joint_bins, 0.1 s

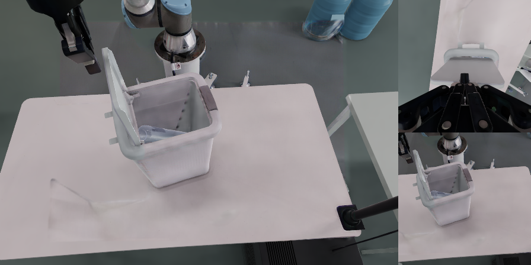R joints 118 -110 -38 -115 92 76, 594 176 524, 9 8 -99, -73 -67 -12, 1. Camera 795 474 858, -42 -20 -89, -42 91 -1

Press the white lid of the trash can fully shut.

128 128 125 129 127 128 0
